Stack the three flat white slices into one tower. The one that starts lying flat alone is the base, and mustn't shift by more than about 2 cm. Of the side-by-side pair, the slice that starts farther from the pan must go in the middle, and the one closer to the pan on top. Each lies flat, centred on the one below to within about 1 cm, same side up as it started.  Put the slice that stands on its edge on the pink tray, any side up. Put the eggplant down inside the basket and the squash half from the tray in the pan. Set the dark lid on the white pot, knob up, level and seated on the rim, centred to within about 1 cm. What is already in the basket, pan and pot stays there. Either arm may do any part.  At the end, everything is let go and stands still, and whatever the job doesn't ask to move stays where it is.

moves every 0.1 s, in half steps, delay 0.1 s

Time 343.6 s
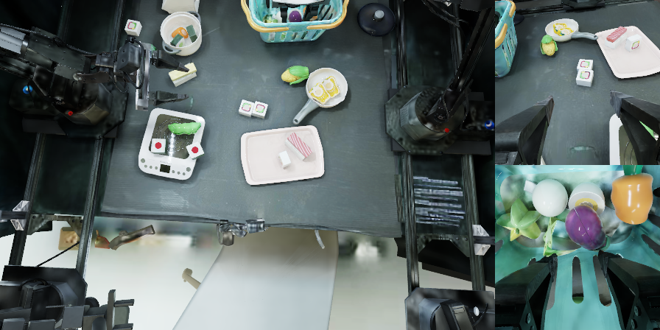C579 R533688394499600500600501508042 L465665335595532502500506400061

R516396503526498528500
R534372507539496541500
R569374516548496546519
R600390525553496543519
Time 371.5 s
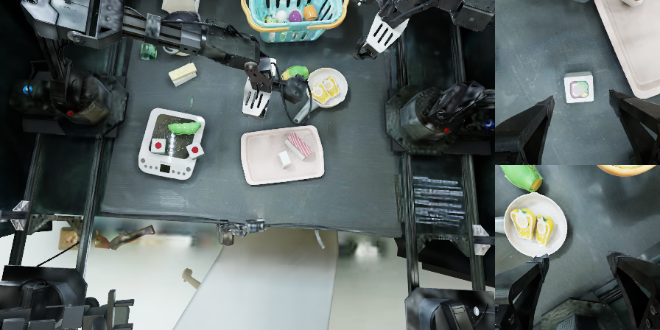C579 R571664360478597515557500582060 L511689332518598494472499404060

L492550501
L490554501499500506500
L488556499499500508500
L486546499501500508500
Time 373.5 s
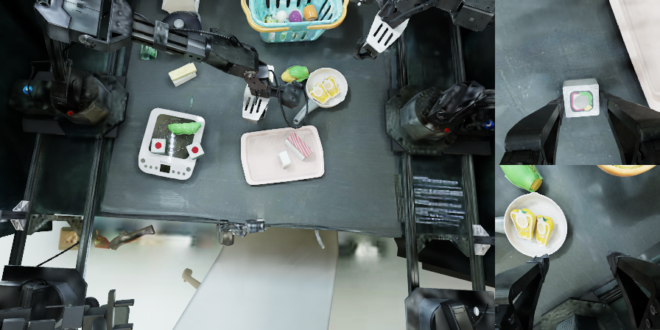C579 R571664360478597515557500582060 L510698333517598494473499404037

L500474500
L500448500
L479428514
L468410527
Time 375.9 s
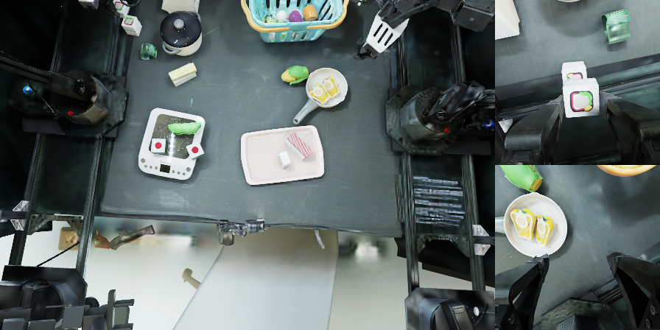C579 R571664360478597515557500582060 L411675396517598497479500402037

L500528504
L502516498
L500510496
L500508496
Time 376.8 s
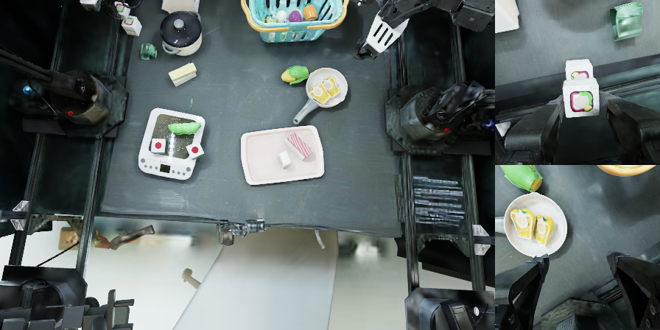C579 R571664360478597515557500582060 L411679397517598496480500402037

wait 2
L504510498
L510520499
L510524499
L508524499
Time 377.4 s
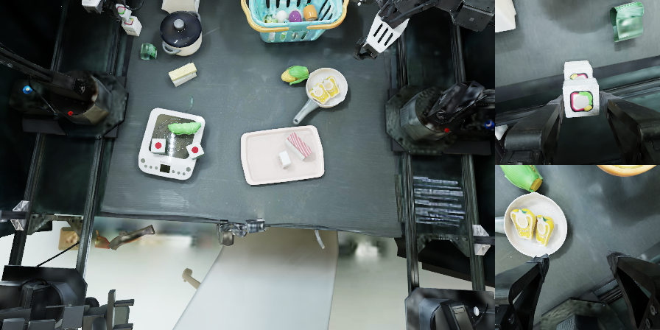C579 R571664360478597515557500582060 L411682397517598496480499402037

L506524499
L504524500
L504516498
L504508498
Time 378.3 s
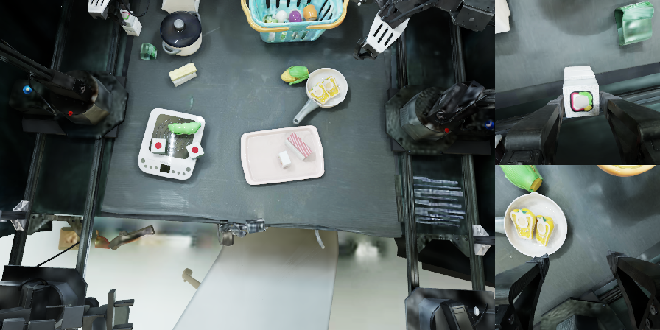C579 R571664360478597515557500582060 L412686397517598496481499402037

L502502500502500500517
L500500500500500500515
hold
hold
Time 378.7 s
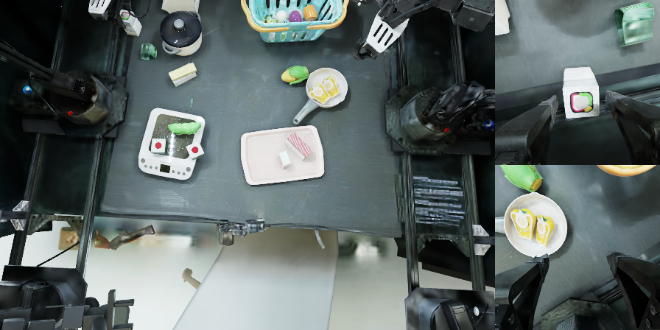C579 R571664360478597515557500582060 L412687397517598496480499402052

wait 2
L500470502
L500442502
L493420485504500500508
L487414467504498500508
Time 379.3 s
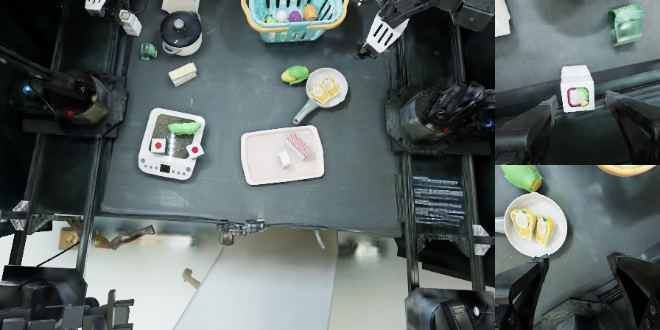C579 R571664360478597515557500582060 L412682396517598494479498402054

L482422456504498500505
L482430454
L488456473
L493480489
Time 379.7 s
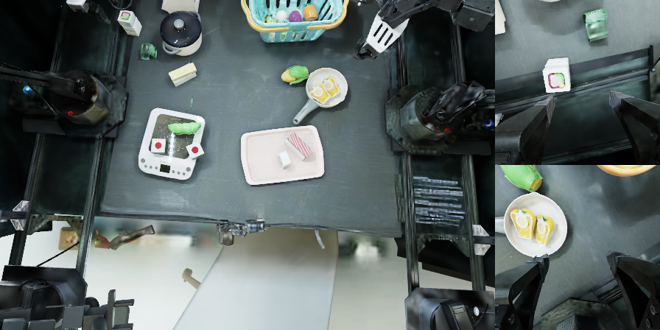C579 R571664360478597515557500582060 L409670388517598495478499402060

L496494500
L498496504
L498496504
L498496504
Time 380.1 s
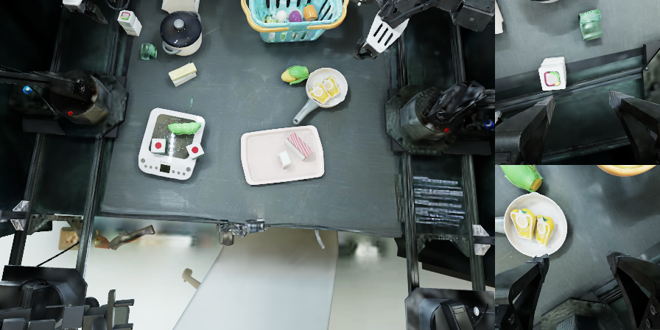C579 R571664360478597515557500582060 L409668387517598496478499402060

L498498504
L498498504
hold
hold
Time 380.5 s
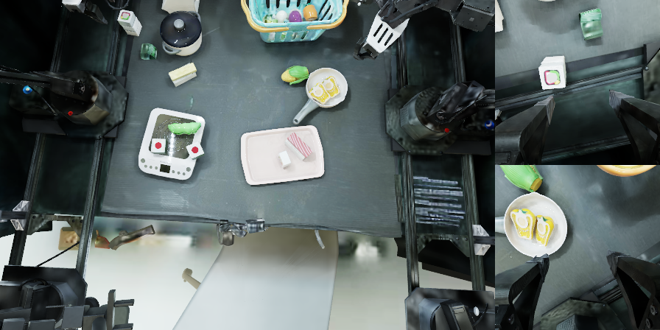C579 R571664360478597515557500582060 L409668387517598496479499402060

hold
hold
hold
hold
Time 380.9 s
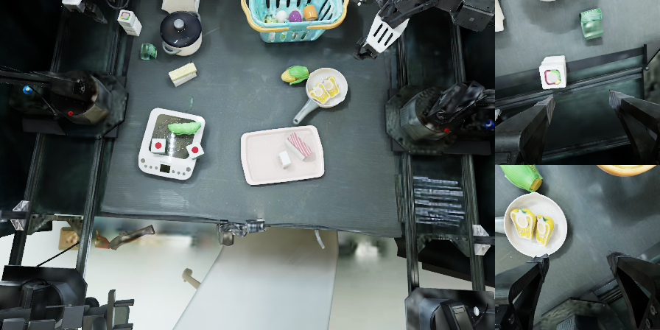C579 R571664360478597515557500582060 L409668387517598496480500402060

hold
hold
hold
hold
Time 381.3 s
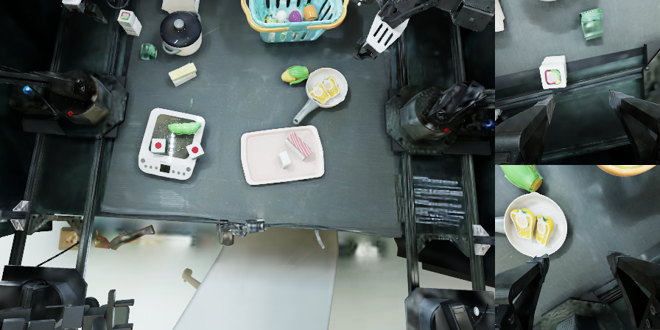C579 R571664360478597515557500582060 L409668387517598496480500402060

hold
hold
hold
hold
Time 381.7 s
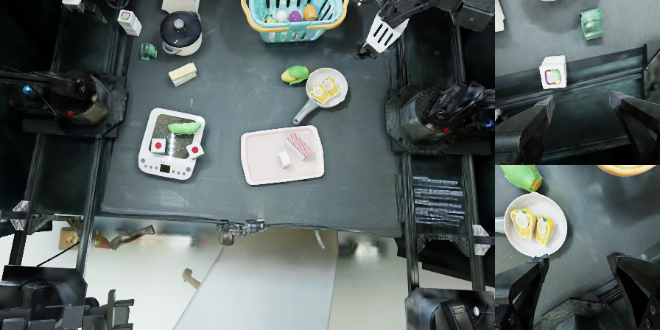C579 R571664360478597515557500582060 L409668387517598496480500402060

done
